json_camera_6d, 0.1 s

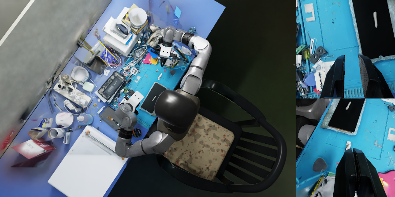R 75 -176 1159, -19 84 51, -97 -23 2, 0. L -55 14 1153, 33 -27 90, 75 66 -7, 17. Camera 1228, 1 -11 -99
{"right": {"position": [0.075, -0.176, 1.159], "rotation": [-0.136, 0.495, -0.859, -0.972, -0.234, 0.019], "gripper": 0.000}, "left": {"position": [-0.055, 0.014, 1.153], "rotation": [0.577, -0.699, -0.423, 0.746, 0.661, -0.075], "gripper": 0.017}}

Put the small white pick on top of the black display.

{"done": true}
